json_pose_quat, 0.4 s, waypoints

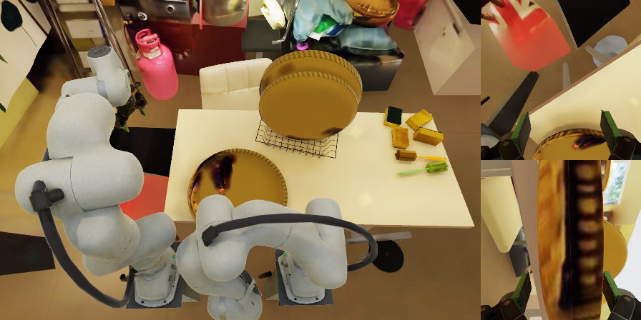R 113 -22 26, 100 -7 0, 0 -1 100, 88. L 489 372 269, 0 0 -100, 81 -58 0, 87. Camera -191 -16 1193, 48 -2 -88, -2 -100 2
{"right": {"position": [0.113, -0.022, 0.026], "rotation": [0.515, 0.521, 0.478, 0.485], "gripper": 0.088}, "left": {"position": [0.489, 0.372, 0.269], "rotation": [0.002, -0.889, -0.459, 0.000], "gripper": 0.087}}

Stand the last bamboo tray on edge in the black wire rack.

{"right": {"position": [0.113, -0.021, 0.024], "rotation": [0.517, 0.518, 0.481, 0.483]}, "left": {"position": [0.490, 0.372, 0.270], "rotation": [-0.001, -0.889, -0.458, -0.001]}}
